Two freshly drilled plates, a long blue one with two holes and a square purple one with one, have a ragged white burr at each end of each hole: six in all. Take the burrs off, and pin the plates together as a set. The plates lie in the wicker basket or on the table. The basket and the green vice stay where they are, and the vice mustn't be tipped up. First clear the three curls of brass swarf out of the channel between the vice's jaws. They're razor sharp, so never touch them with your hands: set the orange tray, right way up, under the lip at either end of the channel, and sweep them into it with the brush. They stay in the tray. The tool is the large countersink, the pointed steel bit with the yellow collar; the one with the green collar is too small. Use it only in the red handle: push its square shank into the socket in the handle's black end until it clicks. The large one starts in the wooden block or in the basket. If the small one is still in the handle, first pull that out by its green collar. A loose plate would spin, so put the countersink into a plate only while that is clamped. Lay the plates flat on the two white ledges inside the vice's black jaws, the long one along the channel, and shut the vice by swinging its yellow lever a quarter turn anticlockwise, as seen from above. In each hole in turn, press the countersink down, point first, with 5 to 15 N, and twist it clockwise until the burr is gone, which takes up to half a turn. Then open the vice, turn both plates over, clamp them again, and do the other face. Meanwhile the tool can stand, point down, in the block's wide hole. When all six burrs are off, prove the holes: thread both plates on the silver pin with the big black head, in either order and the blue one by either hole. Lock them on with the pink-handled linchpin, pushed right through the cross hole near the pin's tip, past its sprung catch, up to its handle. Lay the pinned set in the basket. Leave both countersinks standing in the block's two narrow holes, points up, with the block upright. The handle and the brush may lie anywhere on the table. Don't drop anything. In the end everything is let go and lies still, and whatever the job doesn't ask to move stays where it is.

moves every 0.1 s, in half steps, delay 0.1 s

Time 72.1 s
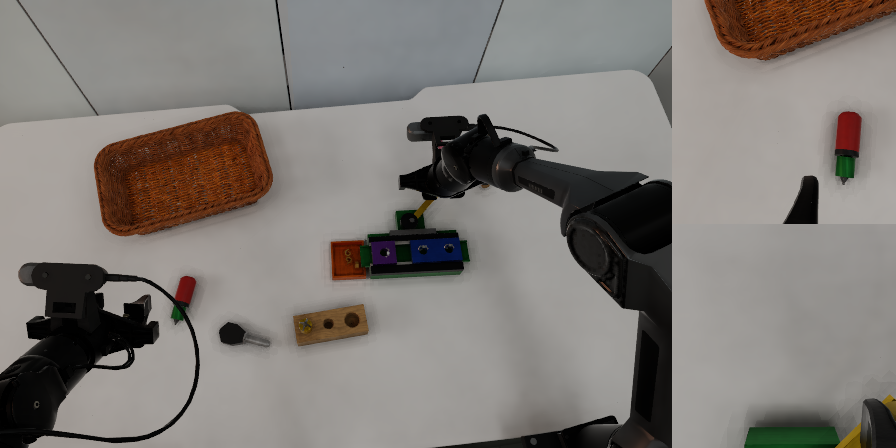C567 R541701349498598521600500507017 L430663290503579561600499496055

R457500516
R450500511
R445500504
R443500500
R445500492
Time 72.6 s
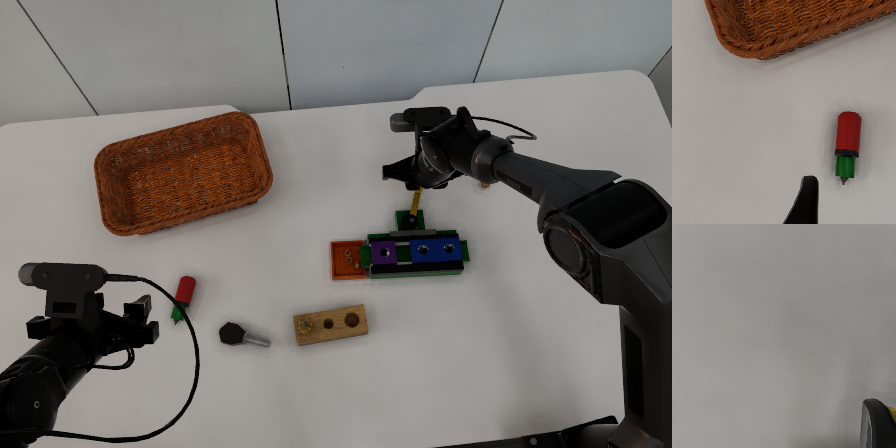C567 R533701353499598521600500506017 L430663290503579561600499496055

R446500484
R449500478
R451502475
R454500471
R452500467500498502500
